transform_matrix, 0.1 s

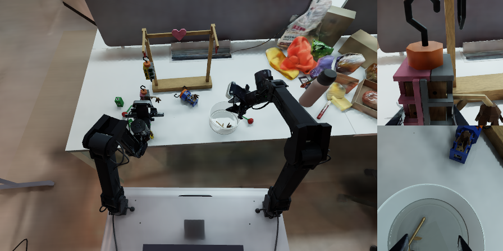R 411 -157 135, 21 65 -73, 95 -32 -1, 41. L 447 229 118, 100 6 3, 6 -100 -4, 38. Camera -95 13 865, 48 2 -87, 1 -100 -1
right matrix: 0.240 0.947 0.212 0.411 0.693 -0.320 0.646 -0.157 0.680 -0.008 -0.733 0.135; gripper: 0.041
left matrix: -0.027 0.063 0.998 0.447 -0.040 -0.997 0.062 0.229 0.999 -0.039 0.029 0.118; gripper: 0.038

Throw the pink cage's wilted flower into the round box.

right matrix: 0.179 0.972 0.154 0.412 0.687 -0.236 0.688 -0.147 0.704 -0.018 -0.710 0.156; gripper: 0.043
left matrix: -0.054 0.028 0.998 0.417 -0.032 -0.999 0.027 0.210 0.998 -0.030 0.055 0.125; gripper: 0.000
